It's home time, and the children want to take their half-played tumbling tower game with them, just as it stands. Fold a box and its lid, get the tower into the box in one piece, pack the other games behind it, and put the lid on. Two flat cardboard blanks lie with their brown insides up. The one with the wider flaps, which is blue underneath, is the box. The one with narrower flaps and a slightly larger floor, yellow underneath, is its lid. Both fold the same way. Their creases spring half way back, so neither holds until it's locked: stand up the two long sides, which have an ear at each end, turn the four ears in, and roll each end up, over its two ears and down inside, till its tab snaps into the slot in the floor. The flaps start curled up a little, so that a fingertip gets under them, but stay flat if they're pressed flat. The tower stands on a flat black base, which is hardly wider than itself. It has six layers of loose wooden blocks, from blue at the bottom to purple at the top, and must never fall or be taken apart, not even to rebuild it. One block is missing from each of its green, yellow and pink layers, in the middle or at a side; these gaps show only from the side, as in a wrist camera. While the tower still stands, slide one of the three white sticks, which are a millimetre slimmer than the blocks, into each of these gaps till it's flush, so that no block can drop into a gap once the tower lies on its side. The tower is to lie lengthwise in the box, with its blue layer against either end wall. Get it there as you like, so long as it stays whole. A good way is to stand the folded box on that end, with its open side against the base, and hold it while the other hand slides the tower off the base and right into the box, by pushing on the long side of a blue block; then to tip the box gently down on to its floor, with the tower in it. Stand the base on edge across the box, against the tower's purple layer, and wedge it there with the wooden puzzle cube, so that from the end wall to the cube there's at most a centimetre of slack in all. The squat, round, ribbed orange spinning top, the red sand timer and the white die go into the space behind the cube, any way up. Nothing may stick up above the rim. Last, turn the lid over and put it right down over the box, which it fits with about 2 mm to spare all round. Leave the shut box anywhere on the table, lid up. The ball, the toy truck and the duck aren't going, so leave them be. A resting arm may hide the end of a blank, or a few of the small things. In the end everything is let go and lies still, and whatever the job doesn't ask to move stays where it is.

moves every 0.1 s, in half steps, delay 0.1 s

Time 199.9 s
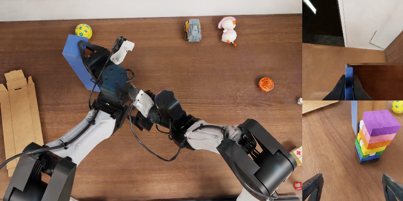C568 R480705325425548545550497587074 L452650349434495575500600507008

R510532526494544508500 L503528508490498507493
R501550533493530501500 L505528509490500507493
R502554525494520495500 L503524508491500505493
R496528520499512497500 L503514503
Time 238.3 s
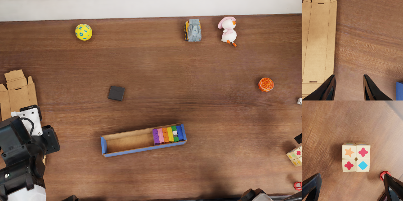C568 R622702286520597512548501412078 L423683297480578559596503528036

R501518492495506502500 L509470515509510500500
R501512492497506503500 L507472514509506500500
R501508494 L505472513509504500500
R501508494 L503476512507504499500
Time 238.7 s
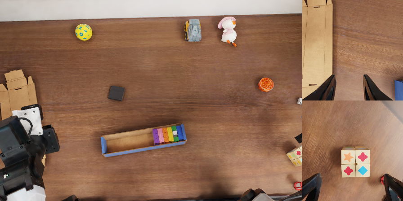C568 R623703286520597511547501412078 L424681298483577561597503524036

R500508496 L503486508
R500508496 L502494505
R502504496
hold
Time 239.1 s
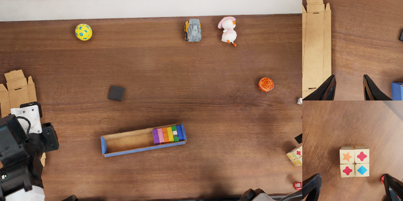C568 R623704285520598510546500411078 L424679299484576564598502522036

hold
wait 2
R502518501500496500500
R504536500
R499534497
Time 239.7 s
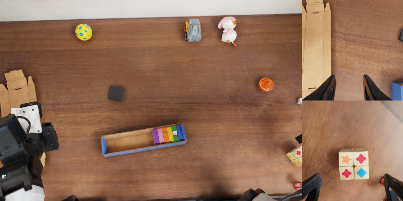C568 R624706286521597511545500411078 L424679300484576563598502522036

R497534497497494501500
R499528502500492500500
R498530499499492502500
R498526499497492501500
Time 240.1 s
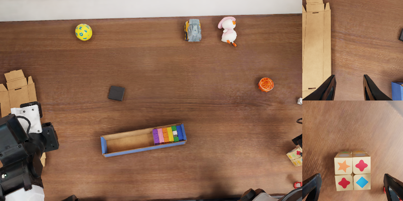C568 R624711285521597511545500411078 L424679300485576563598501522036

R497518501499494502500
R497516501499494502500
R499516502
R499518502
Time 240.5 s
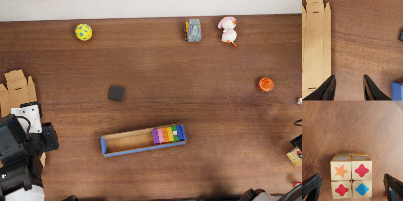C568 R625715285521597510546500411078 L424679300484576563598501522036

R499520502
R497514501
R496508500
R496502500
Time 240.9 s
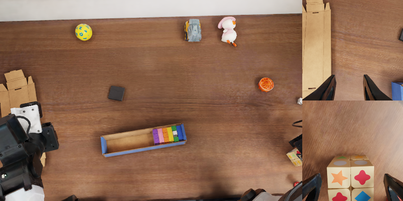C568 R625717285521597510546499411078 L424679300484576563598501522036

R497502503
R497500503
R497500503
hold
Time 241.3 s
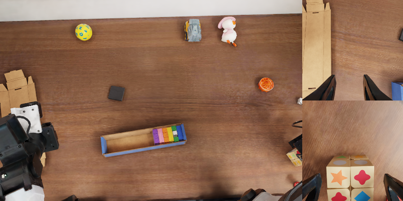C568 R625717285520597510547499412078 L424679300484576563598501522036

hold
R499500502502498501495
R499500502502500501495
R499500502502500501490
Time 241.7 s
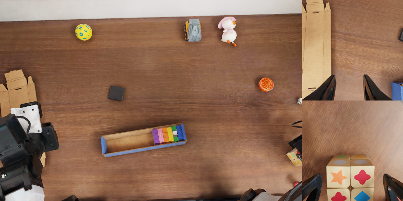C568 R625717285520597510548499412075 L424679300484576563598501522036

R499500502500500500490
R499500502500500500490
R499498502500500500490
R500500500500500500490
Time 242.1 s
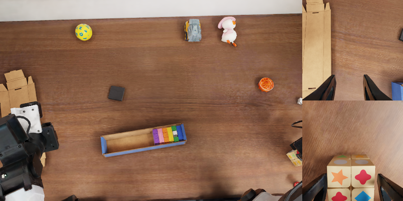C568 R625717285520597510548499412060 L424679300484576563598501522036

R502500501500500500490
R499498502500500500490
R502498501500500500490
R502500501500500500495
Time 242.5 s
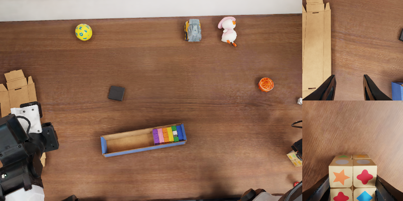C568 R625717285520597510548499412050 L424679300484576563598501522036

R500474500500500500495
R500450500500500500495
R490438528501494498505
R491430564508486492500
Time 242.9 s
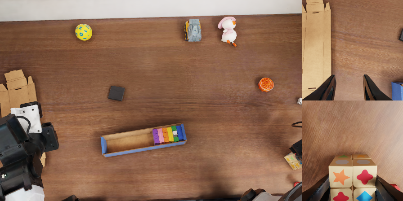C568 R622716283515599507549498413050 L424679300484576563598501522036

R488434580509482491500
R475446581508482492500
R466456581507482494500
R458464580504482495500
